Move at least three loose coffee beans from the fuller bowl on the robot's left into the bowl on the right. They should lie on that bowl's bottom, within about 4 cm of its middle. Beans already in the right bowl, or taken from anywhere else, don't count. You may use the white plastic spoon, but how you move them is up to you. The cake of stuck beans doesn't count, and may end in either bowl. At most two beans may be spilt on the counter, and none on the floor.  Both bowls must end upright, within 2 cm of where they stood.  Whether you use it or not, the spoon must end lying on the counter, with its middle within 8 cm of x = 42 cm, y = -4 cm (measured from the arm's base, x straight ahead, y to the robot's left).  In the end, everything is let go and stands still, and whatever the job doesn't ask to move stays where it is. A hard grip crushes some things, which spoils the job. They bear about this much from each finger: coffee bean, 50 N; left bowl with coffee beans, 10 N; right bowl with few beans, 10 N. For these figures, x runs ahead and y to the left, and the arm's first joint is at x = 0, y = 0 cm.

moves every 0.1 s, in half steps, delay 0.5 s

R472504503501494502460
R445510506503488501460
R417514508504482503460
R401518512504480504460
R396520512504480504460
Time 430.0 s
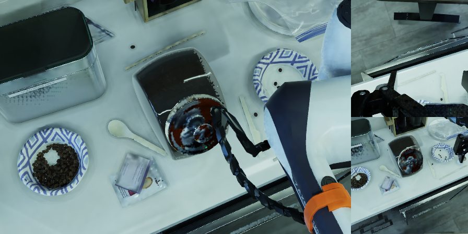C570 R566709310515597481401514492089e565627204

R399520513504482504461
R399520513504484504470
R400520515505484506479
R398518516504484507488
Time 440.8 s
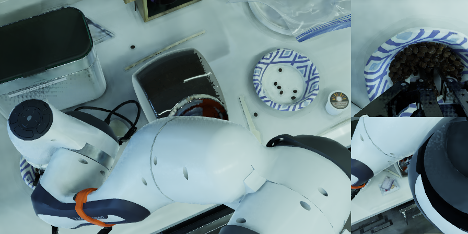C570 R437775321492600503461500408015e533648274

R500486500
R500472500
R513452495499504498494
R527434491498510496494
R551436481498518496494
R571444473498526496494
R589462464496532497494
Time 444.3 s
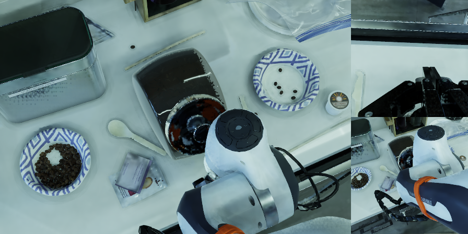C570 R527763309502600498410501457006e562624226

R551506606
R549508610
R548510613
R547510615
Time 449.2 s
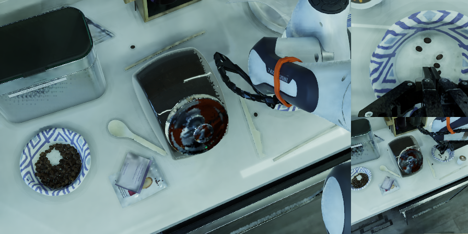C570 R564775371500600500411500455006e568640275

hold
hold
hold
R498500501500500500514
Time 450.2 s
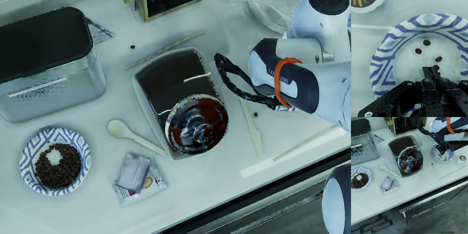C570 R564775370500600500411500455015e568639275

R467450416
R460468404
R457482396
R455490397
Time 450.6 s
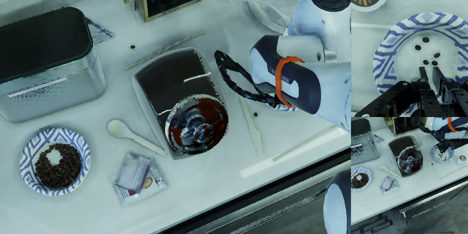C570 R564769370500600501411500455016e567637271

R455492402
R453494407
R452494410504504503500
R451494411504504503500
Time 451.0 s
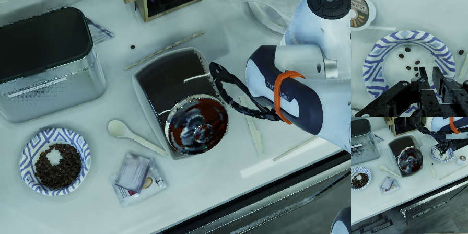C570 R559763359500600500411500454016e566631261

R450494413504506503500
R446494415504506503500
R443492419506506504500
R440492421506504504500
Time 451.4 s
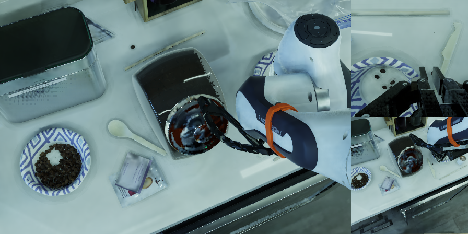C570 R553763344501600498411500454016e565628251

R438492421506504504500
R435492425504504504500
R433492429504506503500
R427492436504506503500
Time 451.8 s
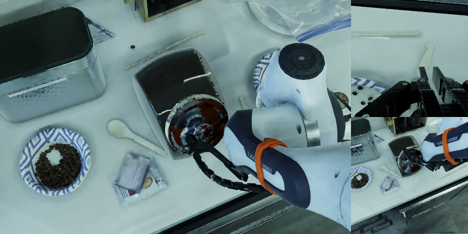C570 R546763331502600498411500454016e564625241

R423492440504506503500
R418492447504504504500
R414494454504504504500
R408494464504504503500
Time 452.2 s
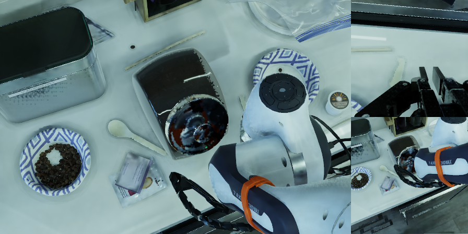C570 R538763319501600498411500454016e563624233

R403494473504504503500
R398496484502510504500
R394496493503514505500
R386496506501522506500
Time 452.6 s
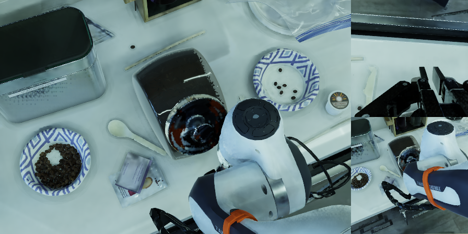C570 R527763310501600499411501454016e562624227

R381500513498526505500
R378506521498530505500
R378508525496534504500
R380510529496538504500
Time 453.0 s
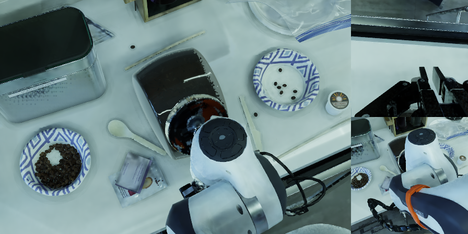C570 R515762305502600501411502455016e560624225

R381512531495540503500
R380512533495542503500
R380510533495542503500
R382510533493544504500
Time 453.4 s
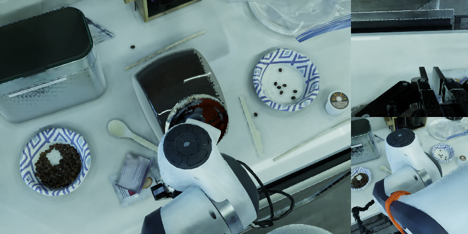C570 R501761305501600502405502467016e557624229

R382510533492544502500
R384510532492544502500
R382510533492544502500
R383510534492544502500
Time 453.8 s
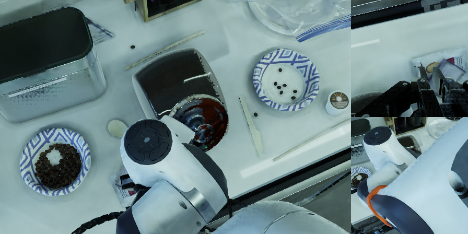C570 R487761309501600503401501486016e554626239

R384510536493544499500
R387512537493540499500
R391512537493536499500
R414514530493528499500
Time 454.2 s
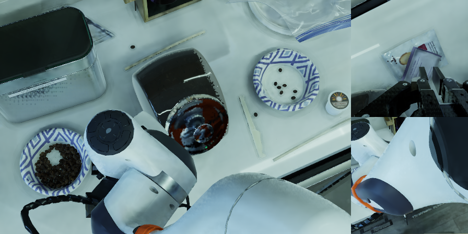C570 R473761312500600503400500507016e549629249

R424514527493524499500
R433514527495520498500
R438512524496516500500
R442512523496514500500
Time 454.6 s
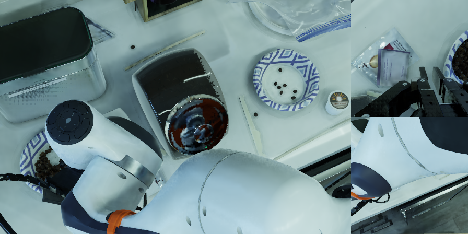C570 R459761316500600503403499526016e544633257

R454512516496512500500
R467518514496510497500
R474522511496508497500
R479526511496506497500
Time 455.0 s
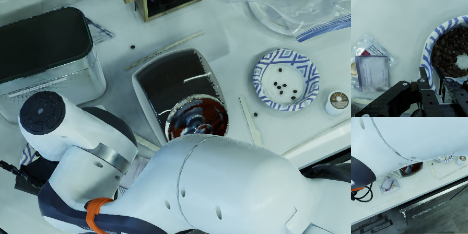C570 R450761318500600502406499535016e540637262

R479528511495506498500
R479528511496506500500
R479528511497506499500
R480524510
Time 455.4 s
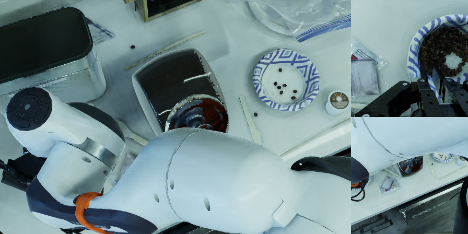C570 R446762320499600502408499538016e537640265

R479518508
R481512507
R482510509
R482510509
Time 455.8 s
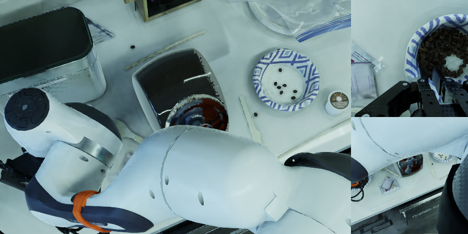C570 R446765320500600501408500539016e536641266

R486510507
R489508505
R495504503
hold
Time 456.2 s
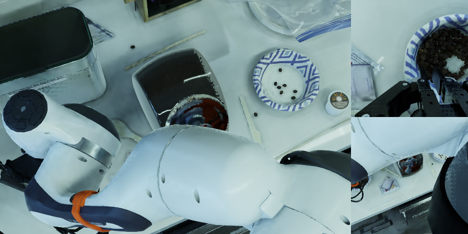C570 R445766320500600501408500540016e535642267

R502498499
R505496497
R505496497
R505496497
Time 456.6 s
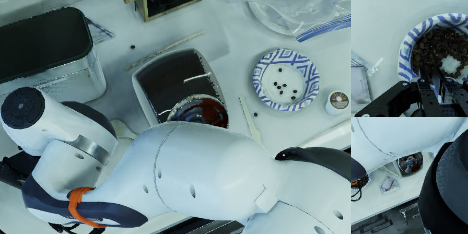C570 R443767321500600500409499541016e534643269

R504496498
R504496498
R504496498
R504496498
